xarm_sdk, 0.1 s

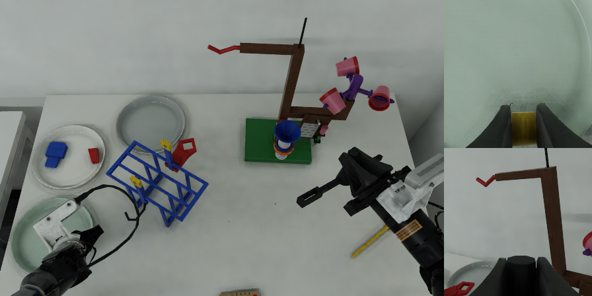R 307 -217 314, 85 53 1, 52 -83 -18, 16. L 241 335 41, 41 32 -86, 65 -76 3, 14. Camera -12 5 912, 50 0 -87, 0 -100 0
right.set_servo_cartesian([306.8, -216.8, 314.5, -85.8, -79.5, -62.2])
right.set_gripper_position(151)
left.set_servo_cartesian([241.3, 335.0, 40.8, 178.1, -31.1, 41.2])
left.set_gripper_position(130)

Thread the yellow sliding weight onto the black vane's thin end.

right.set_servo_cartesian([306.9, -217.0, 314.7, -85.8, -79.5, -62.2])
right.set_gripper_position(8)
left.set_servo_cartesian([243.3, 334.9, 68.1, 176.7, -30.7, 44.3])
left.set_gripper_position(0)
